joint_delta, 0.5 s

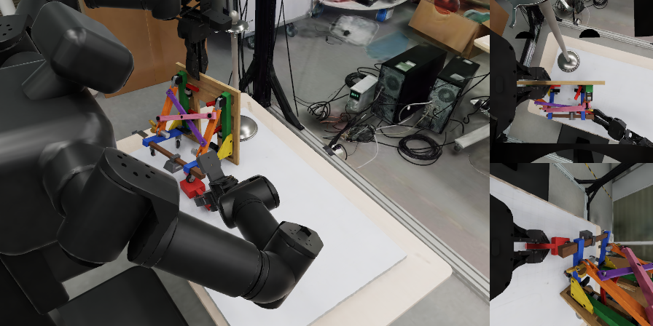R joints -51 -30 92 -98 -38 24 18, 317 132 22, -3 71 -70, 100 4 0, 14. L joints -105 67 -102 -104 8 56 -87, 454 365 273, -3 -1 -100, -95 -29 3, 11. Camera -52 -630 977, 40 59 -70, 83 -56 0

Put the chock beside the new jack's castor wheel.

R502501499501501499499514 L500500500500500500500489
